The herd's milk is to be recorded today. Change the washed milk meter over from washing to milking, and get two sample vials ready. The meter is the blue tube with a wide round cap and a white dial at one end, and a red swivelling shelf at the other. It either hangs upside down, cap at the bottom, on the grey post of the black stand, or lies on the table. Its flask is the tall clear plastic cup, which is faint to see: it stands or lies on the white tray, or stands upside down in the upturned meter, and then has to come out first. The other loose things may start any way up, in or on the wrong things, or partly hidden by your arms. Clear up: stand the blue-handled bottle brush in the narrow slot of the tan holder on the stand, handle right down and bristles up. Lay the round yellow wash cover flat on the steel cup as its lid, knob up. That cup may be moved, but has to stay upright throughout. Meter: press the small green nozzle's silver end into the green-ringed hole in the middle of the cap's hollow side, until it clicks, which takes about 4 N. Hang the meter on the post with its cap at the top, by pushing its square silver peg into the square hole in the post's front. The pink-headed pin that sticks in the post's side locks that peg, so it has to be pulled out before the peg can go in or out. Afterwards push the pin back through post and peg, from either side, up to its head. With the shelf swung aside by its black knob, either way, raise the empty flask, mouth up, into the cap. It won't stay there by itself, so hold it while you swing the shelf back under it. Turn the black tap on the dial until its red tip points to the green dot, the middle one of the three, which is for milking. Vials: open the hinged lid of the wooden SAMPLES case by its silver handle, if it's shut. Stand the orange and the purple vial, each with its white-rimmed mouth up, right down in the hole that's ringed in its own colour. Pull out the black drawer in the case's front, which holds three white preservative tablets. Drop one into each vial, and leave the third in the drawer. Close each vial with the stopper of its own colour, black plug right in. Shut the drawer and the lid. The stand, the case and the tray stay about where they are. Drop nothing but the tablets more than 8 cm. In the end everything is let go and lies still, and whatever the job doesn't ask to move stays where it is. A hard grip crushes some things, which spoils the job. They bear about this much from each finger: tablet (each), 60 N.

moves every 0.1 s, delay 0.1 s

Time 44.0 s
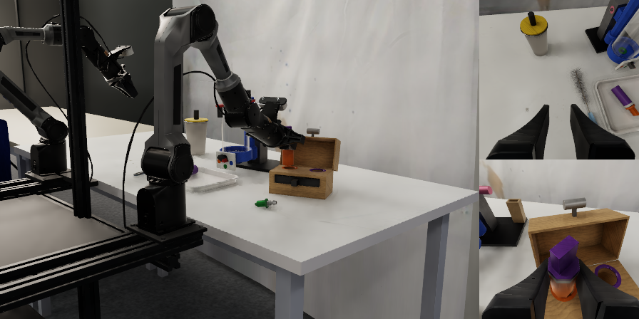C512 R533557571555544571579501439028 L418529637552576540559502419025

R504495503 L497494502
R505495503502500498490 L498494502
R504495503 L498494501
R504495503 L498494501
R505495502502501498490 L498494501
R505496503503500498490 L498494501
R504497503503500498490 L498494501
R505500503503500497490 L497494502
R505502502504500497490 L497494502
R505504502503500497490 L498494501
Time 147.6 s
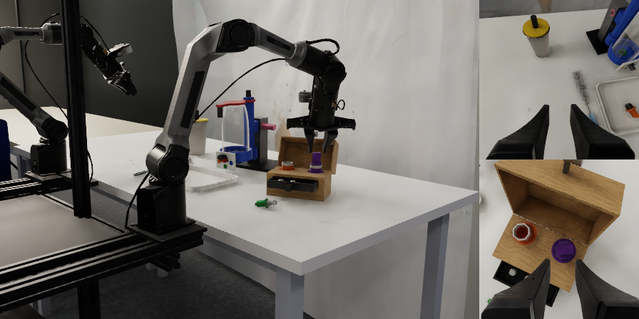C512 R547557553499590543600502499027 L417527637552575541559503419025

R474490485493510498500
R475499479492511499500
R476502477492511499500
R481505480493510499500
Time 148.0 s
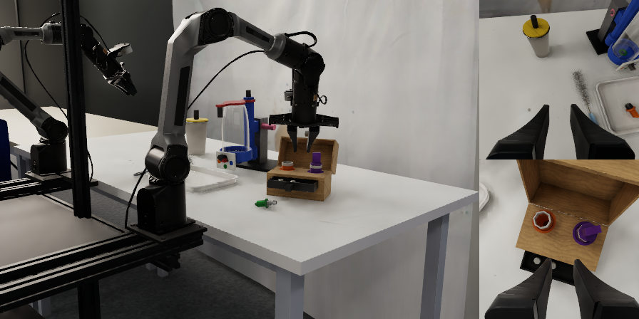C512 R537557547502594534599503486025 L417527637552575541559503419025

R487506484494509499500
R491506487495508499500
R494502490497506498500
R496500494499504497500
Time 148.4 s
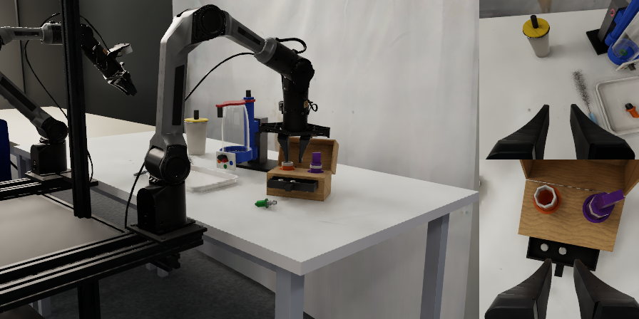C512 R533562542503596526597503476025 L417527637552575541559503419025

R498499498500502497500
R499499500500501497500
R500499501
R499500501500501498500
